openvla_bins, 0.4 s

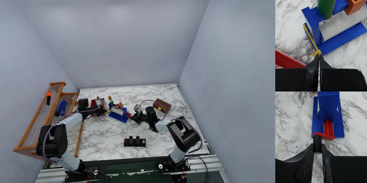R -43 214 878, -88 -8 47, 41 -65 65, 16. L -270 162 921, 72 -10 69, 60 59 -55, 0. Camera 879, -2 -68 -74

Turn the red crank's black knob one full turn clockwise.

131 120 131 127 128 129 0 128 128 128 128 128 126 0
